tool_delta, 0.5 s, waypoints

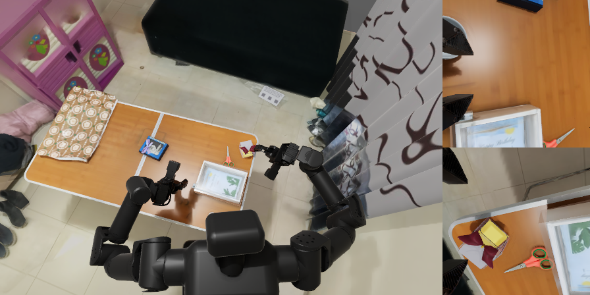R 217 1205 479, -32 89 34, -80 -44 40, 97. L -204 1214 345, 16 87 47, 94 1 -35, 55. Camera 1317, 1 92 39, 100 -1 0

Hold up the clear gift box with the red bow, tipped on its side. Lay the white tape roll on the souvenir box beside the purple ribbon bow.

R484563558527499411501 L429638476492492511501
